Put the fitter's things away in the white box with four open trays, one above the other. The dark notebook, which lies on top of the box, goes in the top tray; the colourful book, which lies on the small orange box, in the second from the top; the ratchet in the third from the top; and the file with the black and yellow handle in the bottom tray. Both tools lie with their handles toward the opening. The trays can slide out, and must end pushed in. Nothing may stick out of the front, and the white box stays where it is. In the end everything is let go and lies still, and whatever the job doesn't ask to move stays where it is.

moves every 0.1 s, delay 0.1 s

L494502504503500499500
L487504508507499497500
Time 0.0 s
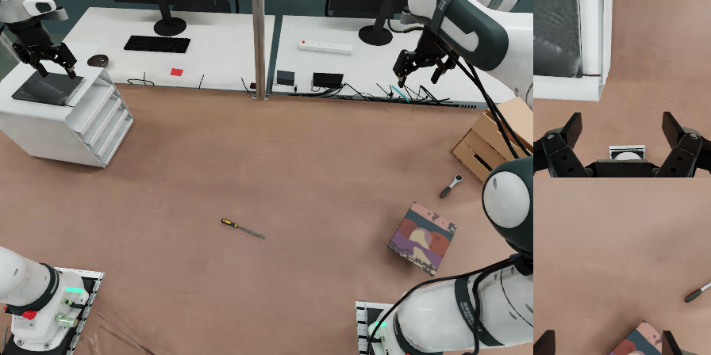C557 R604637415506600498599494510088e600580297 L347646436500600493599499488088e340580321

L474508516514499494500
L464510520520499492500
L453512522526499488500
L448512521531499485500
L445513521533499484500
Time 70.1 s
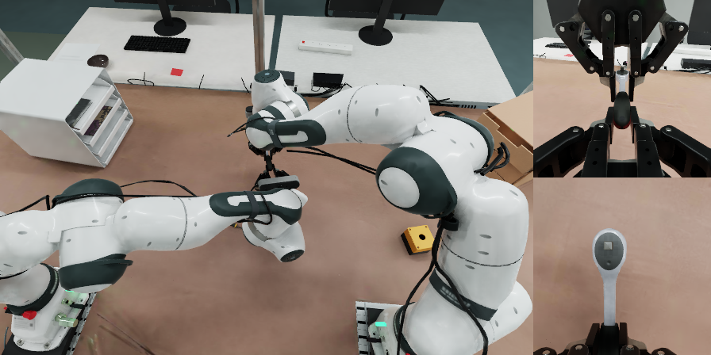C557 R503714412501600500599499517020e573601326 L505713402484521596599500517021e417636309

R498499499499500501530 L498504503
R498499499499500501530 L498504503
R498499499499500501521 L499502502
R498501498499500501508 L502497501
R497502498 L504493499
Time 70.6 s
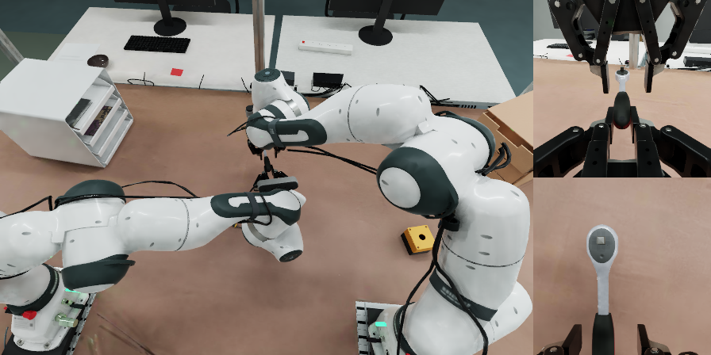C557 R503713412501600501599499516050e573600326 L503716403483521596599502517021e417638309

R497503498 L505493498
R497503498 L503494498
R497502498 L501497498
R497502498 L499499498
R498502499 L498500498
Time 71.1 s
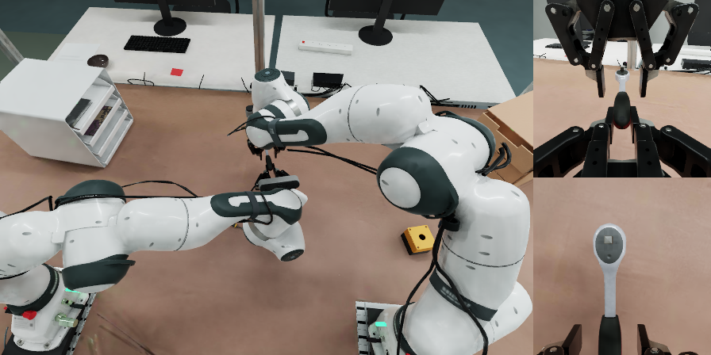C557 R503713412500600500599500516050e573600326 L505714403484521596599500517021e417638309

R499502500 L498500498
R499494501 L498500499
R499485501 L498500499
R502470500500499500500 L498500499
R506456499501498500500 L498501499
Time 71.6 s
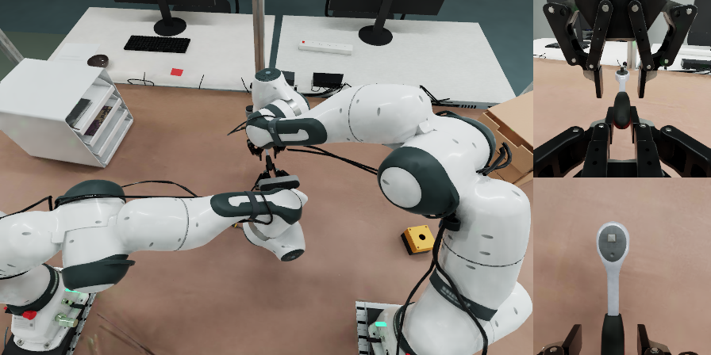C557 R503712411500600499599501517050e575599324 L505714403484521596599499517021e417637309

R526455492501491500500 L488501503499498501490
R545461484501485499500 L479502507500495501490
R563475476501481499500 L459503516500489501490
R573486470501479499500 L442503523500484501490
R569492469501480499500 L424504530501478500490
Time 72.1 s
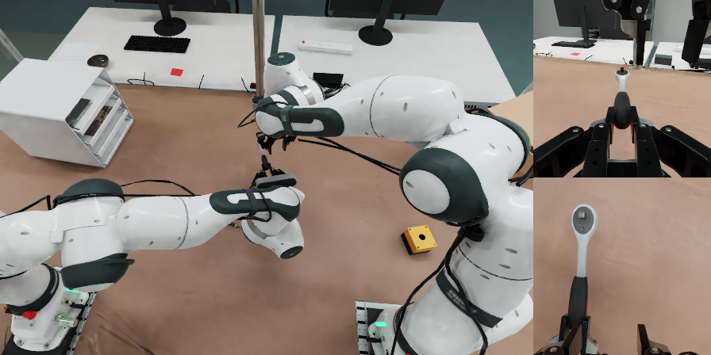C557 R516701408500600498594501535050e581592317 L497716406476522595597501524021e417636311

R562494471502482500500 L412505535501475499490
R549495476503485501500 L406505537501473499490
R540494480504487501500 L405505536501473500490
R530494486504490501500 L408505534501474500490
R522494490504492501500 L411504531501474500490
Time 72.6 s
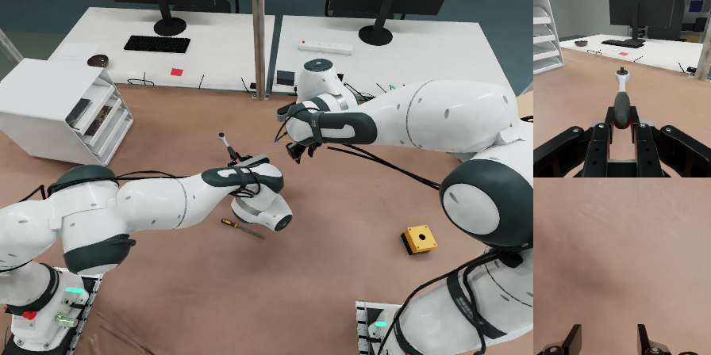C557 R536700399501600497585501553050e588584306 L464718421447522582584502554021e414634318

R513494495503496501500 L420504526502477500490
R507495499503498501500 L428503522502479500490
R503495502503500501500 L441502517502483500490
R501495503503500501500 L450502513502485500490
R501495503503500501500 L463501508502488500490
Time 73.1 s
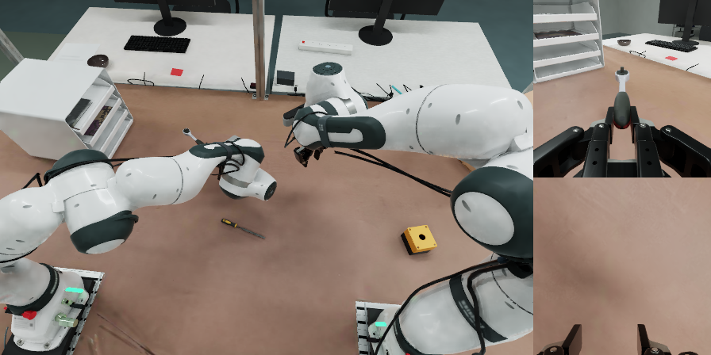C557 R539700397501600497582501557050e589582303 L438720431428523565567502574021e412634326

R501495503504500501500 L472500504503491501490
R501495502503500501500 L484500500503494501490
R502496501 L491499497503497501490
R502497500 L496500496502498501490
R502498500 L496500496502498501490
